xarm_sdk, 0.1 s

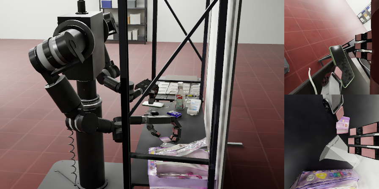R 470 -48 24, 27 74 -61, 87 -46 -17, 64, tips -26 91 161, -15 155 180, -24 180 158, -21 199 131. L 342 485 54, 76 23 -60, 30 -95 1, 93, tips -28 -95 160, 10 -193 196, 2 -216 170, 2 -234 140. Camera 518 -1775 925, -10 93 -34, 99 10 0
right.set_servo_cartesian([469.5, -47.7, 24.0, -164.7, -50.5, 50.2])
right.set_gripper_position(468)
right.move_thumb(-26.4, 91.1, 160.9)
right.move_index(-14.9, 155.0, 180.5)
right.move_middle(-23.9, 179.7, 158.4)
right.move_ring(-21.2, 199.3, 130.9)
left.set_servo_cartesian([341.5, 484.9, 53.6, 179.1, -53.1, 18.2])
left.set_gripper_position(645)
left.move_thumb(-27.8, -95.4, 160.5)
left.move_index(9.8, -193.0, 196.0)
left.move_middle(2.4, -216.1, 170.5)
left.move_ring(2.0, -234.1, 140.0)

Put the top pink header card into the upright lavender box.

right.set_servo_cartesian([468.5, -45.2, 23.7, -164.7, -50.4, 50.2])
right.set_gripper_position(463)
right.move_thumb(-26.1, 91.3, 160.7)
right.move_index(-14.5, 154.8, 180.3)
right.move_middle(-23.3, 180.3, 158.9)
right.move_ring(-20.8, 199.8, 131.2)
left.set_servo_cartesian([341.6, 484.8, 53.8, 179.1, -53.1, 18.1])
left.set_gripper_position(642)
left.move_thumb(-27.5, -95.8, 159.9)
left.move_index(9.3, -192.7, 195.8)
left.move_middle(2.1, -215.9, 170.4)
